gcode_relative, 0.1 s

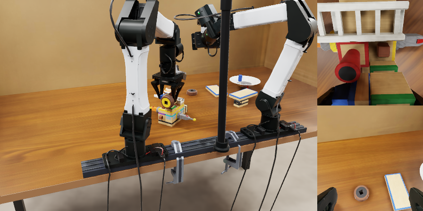R 372 -160 268, 86 -25 -45, -26 -96 5, 72. L 212 65 113, -1 -1 -100, -80 -59 1, 63. Camera -722 420 517, 87 -30 -40, -33 -95 -1

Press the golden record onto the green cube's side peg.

T1 G91 G1 X0.0 Y0.0 Z0.0 A0.0 B0.0 C0.0 S71.6
T2 G91 G1 X-4.6 Y5.1 Z0.3 A1.2 B0.7 C0.0 S23.0
